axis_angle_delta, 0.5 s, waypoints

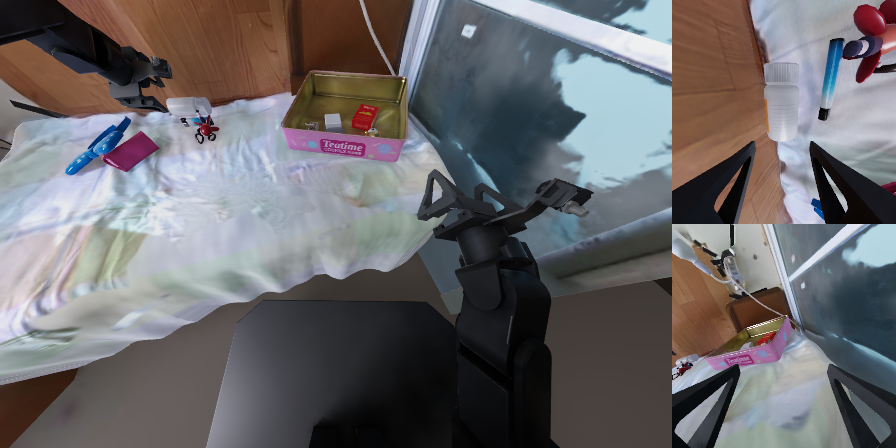R 432 -175 92, 100 2 3, 3 -95 -32, 99. L 752 494 68, 57 -1 -82, -82 -9 -57, 62. Base. Camera 216 24 326, 51 1 -86, 1 -100 0

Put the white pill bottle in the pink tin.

right position: 0.0 0.0 0.0
left position: 1.8 -1.5 -1.3; rotation: -0.46 -0.35 -0.81 0.4; gripper: 6.3
base: 0.0 0.0 0.0
